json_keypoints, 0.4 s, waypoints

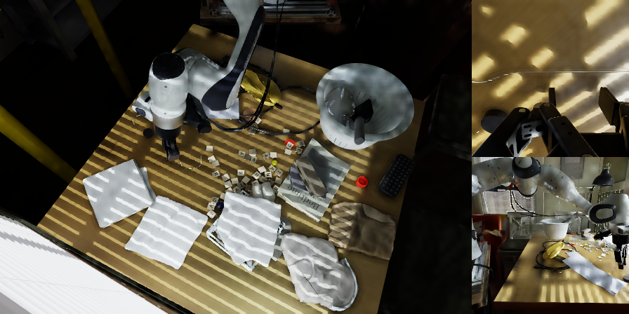R 706 -369 16, 8 -19 -98, 93 36 1, 50. Camera 1143 -170 834, -45 1 -89, 1 100 0
{"arm": {"points": [696.6, -346.4, 133.3, 672.9, -381.2, 15.5, 738.5, -356.2, 15.9]}}

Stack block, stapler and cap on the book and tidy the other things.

{"arm": {"points": [681.9, -362.2, 171.9, 656.0, -396.0, 54.3, 722.8, -374.9, 54.4]}}
